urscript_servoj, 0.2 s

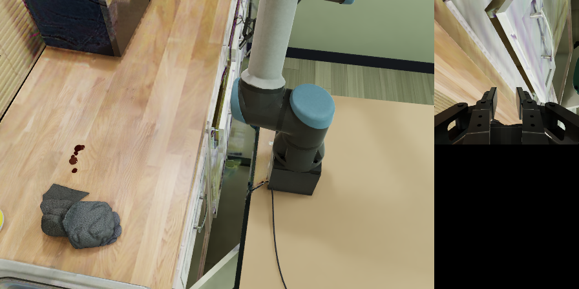R joints -278 -68 116 -93 -62 -5, 202 -368 51, 56 55 -62, -83 39 -40, 24. Camera 136 656 959, 9 -55 -83, -99 -16 0
servoj([-4.8524, -1.1927, 2.0298, -1.6266, -1.0757, -0.0927])
rq_move(183)

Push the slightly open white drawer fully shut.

servoj([-4.9886, -0.8716, 1.8454, -1.4216, -0.9762, -0.1578])
